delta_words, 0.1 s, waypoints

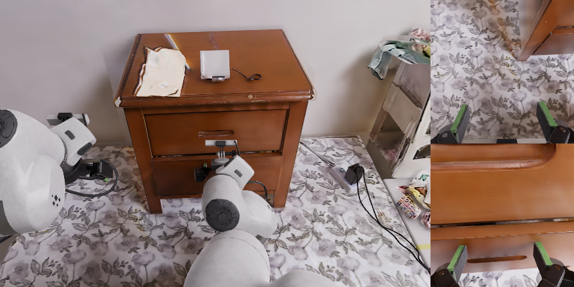R 9 704 653, 0 50 86, 100 -3 1, 86. L -315 571 492, -2 87 49, 100 0 5, 86. Camera 942, -1 68 73, 100 1 0

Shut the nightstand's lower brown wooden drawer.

R left 10 down 1 away 10 ccw 2 tipleft 1 close 1 L right 1 tipaway 1
